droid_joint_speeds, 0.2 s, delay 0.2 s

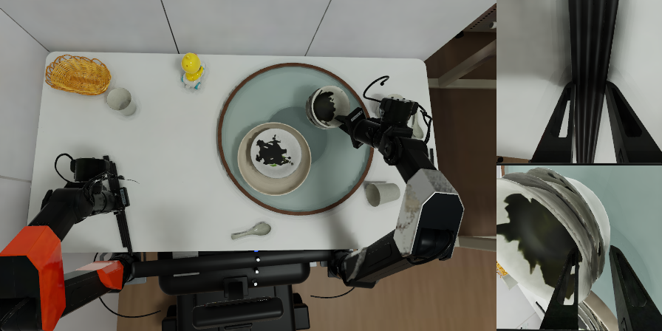R joints -4 112 -69 16 29 53, 412 -292 69, 52 44 -73, -57 -46 -68, 23. L joints -1 93 -42 37 0 -14, 190 332 12, 5 1 -100, 26 -97 1, 24. Camera 150 7 853, 17 -5 -98, -1 -100 5

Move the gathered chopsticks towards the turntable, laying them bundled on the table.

[-0.01, -0.01, -0.01, 0.00, 0.05, -0.02, 0.53, 0.00, 0.00, 0.00, 0.00, 0.00, 0.00, 1.00]
